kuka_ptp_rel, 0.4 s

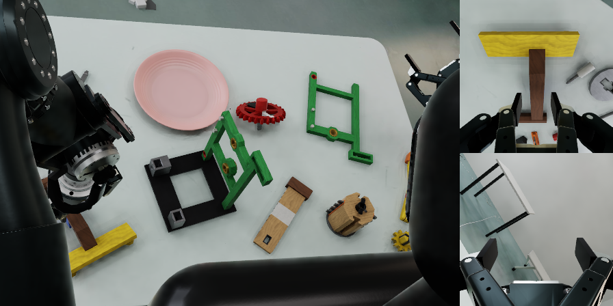R joints 25 -51 51 58 13 38 7, 515 -414 273, 94 33 1, 17 -51 84, 87. L joints -106 13 57 -99 -23 3 23, 299 195 68, 6 3 -100, -44 90 0, 42. Camera 3 203 857, 42 -30 -85, -15 -95 27

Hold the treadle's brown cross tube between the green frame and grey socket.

L: PTP_REL {A1 3.47, A2 -1.45, A3 0.32, A4 2.65, A5 0.68, A6 0.52, A7 -1.32}
L: GRIP(42.7)
